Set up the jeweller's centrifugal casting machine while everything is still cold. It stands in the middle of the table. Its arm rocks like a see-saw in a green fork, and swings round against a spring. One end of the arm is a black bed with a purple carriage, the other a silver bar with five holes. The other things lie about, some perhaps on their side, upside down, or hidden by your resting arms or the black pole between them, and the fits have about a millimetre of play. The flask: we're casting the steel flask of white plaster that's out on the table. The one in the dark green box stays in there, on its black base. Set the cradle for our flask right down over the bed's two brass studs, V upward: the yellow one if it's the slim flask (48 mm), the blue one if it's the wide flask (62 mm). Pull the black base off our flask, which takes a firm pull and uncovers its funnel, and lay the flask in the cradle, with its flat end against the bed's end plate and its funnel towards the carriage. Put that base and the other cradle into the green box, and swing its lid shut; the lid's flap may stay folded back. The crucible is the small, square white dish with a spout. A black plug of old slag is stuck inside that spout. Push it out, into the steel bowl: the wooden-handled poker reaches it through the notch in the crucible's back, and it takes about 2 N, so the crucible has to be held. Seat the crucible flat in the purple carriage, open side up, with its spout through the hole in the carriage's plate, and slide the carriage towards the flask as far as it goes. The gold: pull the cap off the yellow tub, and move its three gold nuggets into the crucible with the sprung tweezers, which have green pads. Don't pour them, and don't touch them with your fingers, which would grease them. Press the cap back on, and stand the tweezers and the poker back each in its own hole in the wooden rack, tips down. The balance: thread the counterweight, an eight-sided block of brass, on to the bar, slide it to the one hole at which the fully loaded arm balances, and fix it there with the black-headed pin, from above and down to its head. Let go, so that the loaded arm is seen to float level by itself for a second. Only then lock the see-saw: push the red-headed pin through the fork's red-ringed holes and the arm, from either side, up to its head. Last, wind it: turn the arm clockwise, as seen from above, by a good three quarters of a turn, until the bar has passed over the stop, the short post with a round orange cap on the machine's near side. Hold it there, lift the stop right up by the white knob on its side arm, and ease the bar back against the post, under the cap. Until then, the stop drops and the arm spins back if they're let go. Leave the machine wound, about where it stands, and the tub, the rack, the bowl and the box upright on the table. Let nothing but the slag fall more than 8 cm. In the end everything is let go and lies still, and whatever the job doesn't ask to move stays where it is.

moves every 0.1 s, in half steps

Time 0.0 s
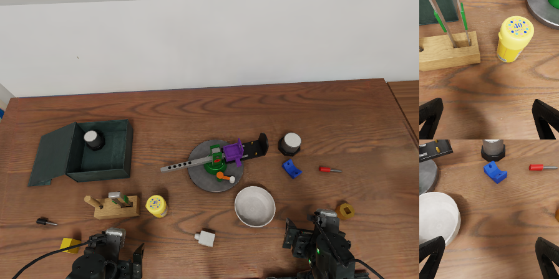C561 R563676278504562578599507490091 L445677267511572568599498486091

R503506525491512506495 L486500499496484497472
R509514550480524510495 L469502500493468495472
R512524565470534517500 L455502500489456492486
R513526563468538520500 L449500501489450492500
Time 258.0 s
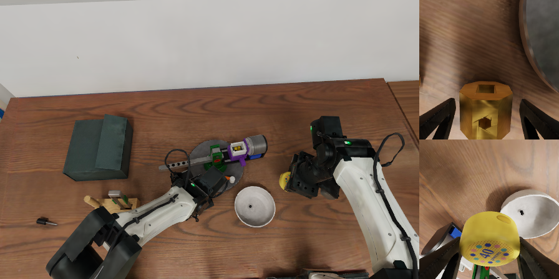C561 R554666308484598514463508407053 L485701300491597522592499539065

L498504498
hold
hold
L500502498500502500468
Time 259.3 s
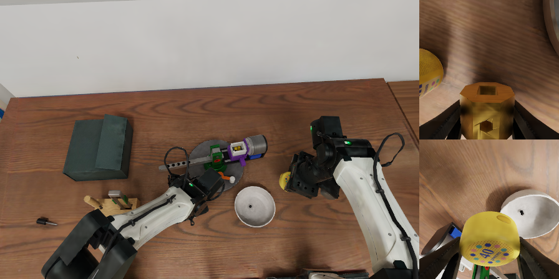C561 R554666308484598514463508407053 L481698295488598516594506533044

L529380542523540476490
L529378540523548476490
L522384537520552479490
L516390536515554483490
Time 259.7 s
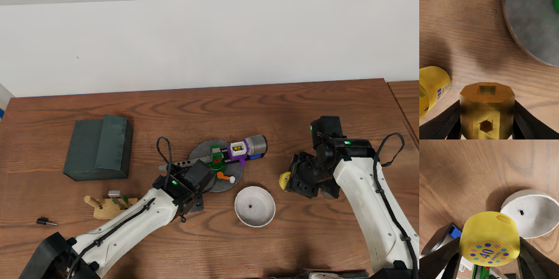C561 R554666308484598514463508407053 L481687298500598521599498512044

L509394540515554483490
L506394544517556483490
L495400546517558485490
L489404549515560486490
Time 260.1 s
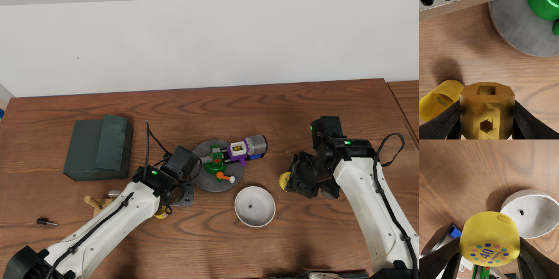C561 R554666308484598514463508407053 L477680301508598519599495488044

L478410553514560488490
L473414556514562490490
L469420557516562493490
L467428559513564494490
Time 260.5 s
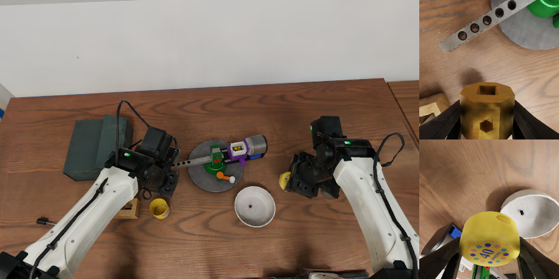C561 R554666308484598514463508407053 L467673307512598515593494464044

L465438558511564496490
L463444558511564496490
L465448557511564496490
L465452555513564496490
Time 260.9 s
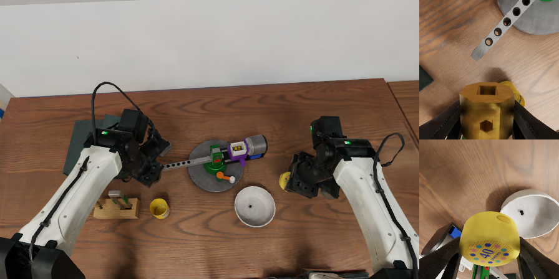C561 R554666308484598514463508407053 L457670312513599508580494441044

L468466549513564496490
L470478543513564496490
L473496534511562496490
L477508526511562496490
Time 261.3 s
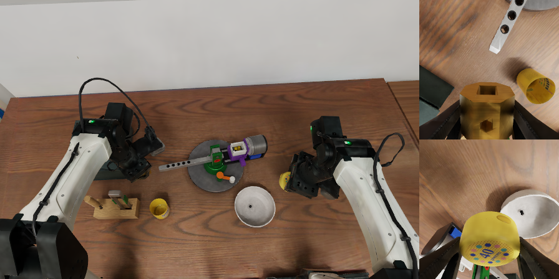C561 R554666308484598514463508407053 L449673316513599502560494421044

L480522521511560496490
L485530515513556496490
L493526507507544495490
L500526500503538496490
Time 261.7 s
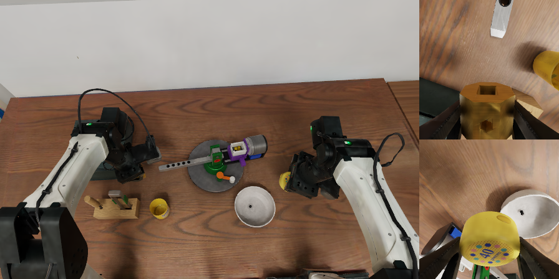C561 R554666308484598514463508407053 L444680316512599500539496408044

L503520507505534495490
L502518509507530495490
L503510507505520495490
L514500511505512495490
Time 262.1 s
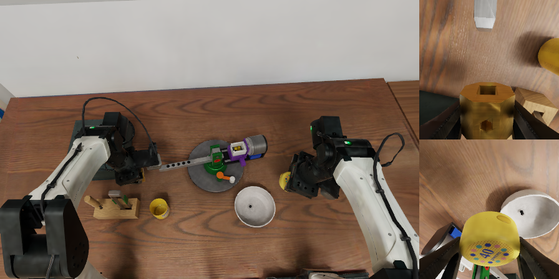C561 R554666308484598514463508407053 L443685316512599499526496404044

L522492512505508495490
L528490515505504495490
L530490516505504495490
L536488517505504493490
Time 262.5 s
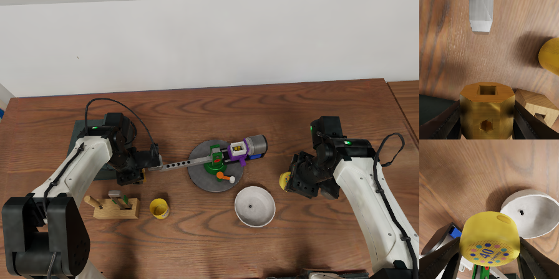C561 R554666308484598514463508407053 L444686316512599498524495403044

L537488517507504493490
L533486518507502493490
L528484515505500493490
L522484512503498494490
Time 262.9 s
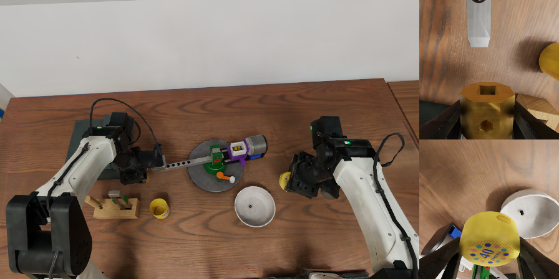C561 R554666308484598514463508407053 L446686317512599499522496403044

L520484512505498493490
L520482514505498493490
L520482512505500493490
L520482514505500493490
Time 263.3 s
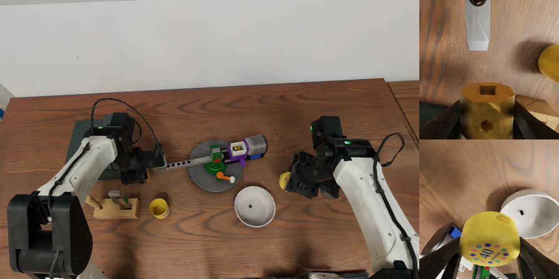C561 R554666308484598514463508407053 L447686317512599498523496403044

L516482513505500495490
L510482514505500495490
L506486511
L503492507
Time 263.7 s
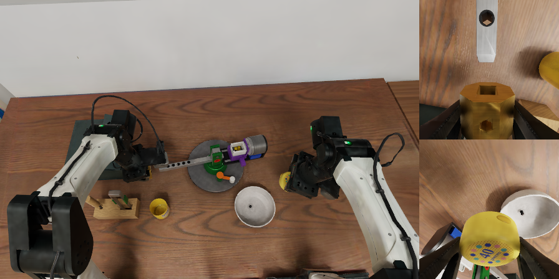C561 R554666308484598514463508407053 L449685319514599501523497403044

L500496502
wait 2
L504498501
L507498503
L513500505
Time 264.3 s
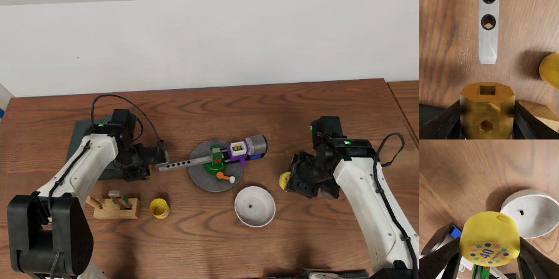C561 R554666308484598514463508407053 L449684319515599501522498403044

L517502505
L518504503
L516506503
L510508502
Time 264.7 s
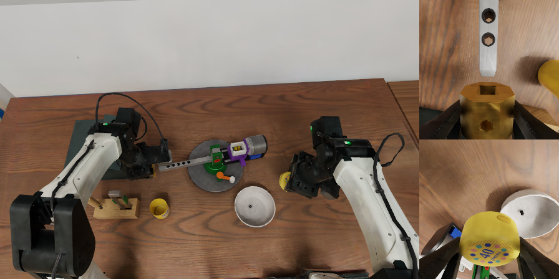C561 R554666308484598514463508407053 L452683320515599502522499402044

L504510501
L502510498
L500510498
L500510498
L500510498
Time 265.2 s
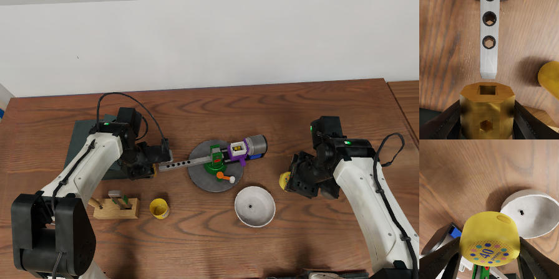C561 R554666308484598514463508407053 L452684320515599502522498403044

L500508498
L500504498
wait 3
L504502501
L510502502
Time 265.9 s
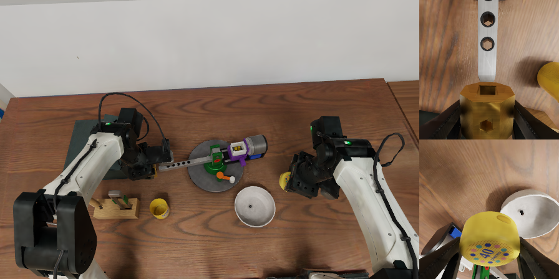C561 R554666308484598514463508407053 L453684320515599501522497403044

L514502503
L513502505
L513502507
L513502507
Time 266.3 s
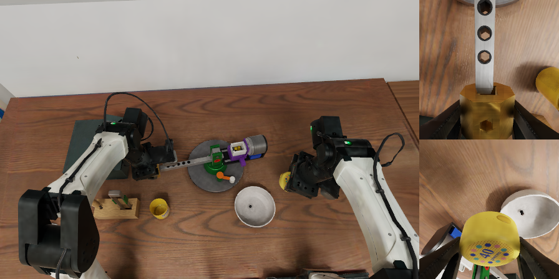C561 R554666308484598514463508407053 L455685320514599500522497403044

L515502507
L519500508
L513500505
L510502502
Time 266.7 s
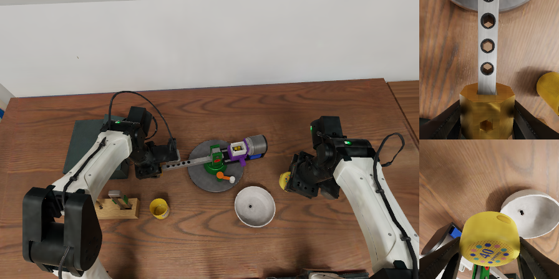C561 R554666308484598514463508407053 L457685321514599500523497403044

L504502501
L504502501
L504502501
L504502501
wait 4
L512500502500500500507
L524502504
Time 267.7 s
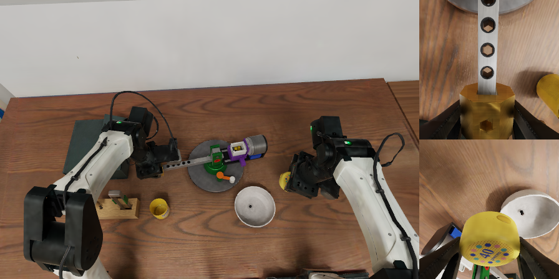C561 R554666308484598514463508407053 L458685321514599501522497403044

L531502508
L533502508
L531504508
L529502507500498498500
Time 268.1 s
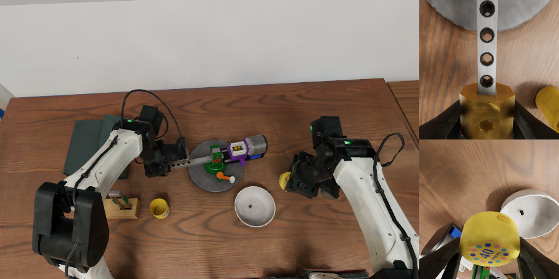C561 R554666308484598514463508407053 L464686323514599501521498402044

L519502506
L515502505
L515502505
L517502505
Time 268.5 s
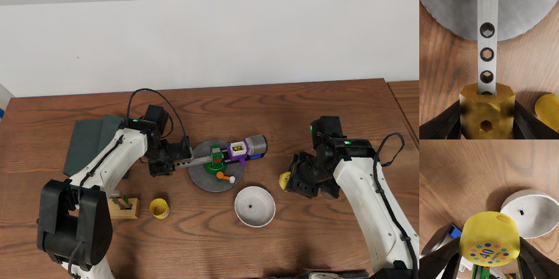C561 R554666308484598514463508407053 L467686323515599501522498402044

L513502505
L511502504
L513502505
L511502504
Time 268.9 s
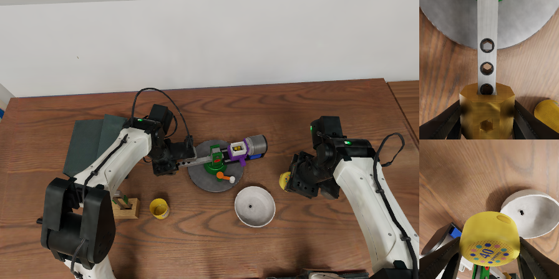C561 R554666308484598514463508407053 L469686324515599501522498402044

L506502503
hold
hold
hold
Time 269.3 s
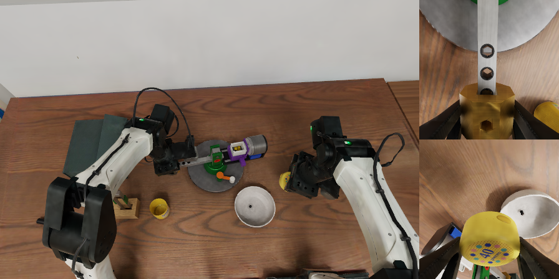C561 R554666308484598514463508407053 L470686324515599501522498402044

L498500500500500502519
L498500500500500502519
L496504497500500502510
L495506493
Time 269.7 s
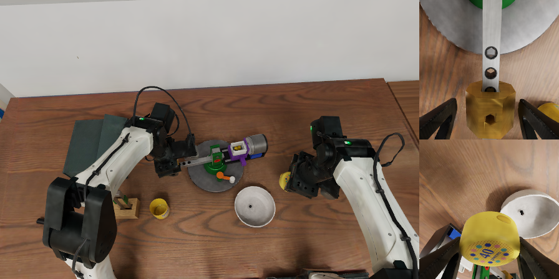C561 R554666308484598514463508407053 L471686325515599502522499402062

L495506493
L495506493
L495506493
L495506493
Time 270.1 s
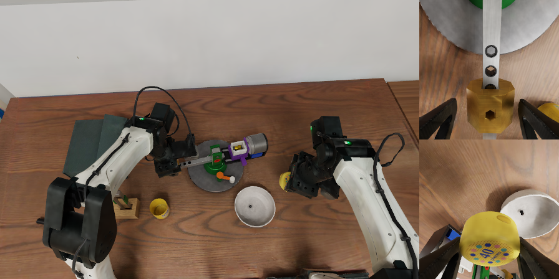C561 R554666308484598514463508407053 L471686325515599502522499402062

L495506493
L495506495
L496504497
hold
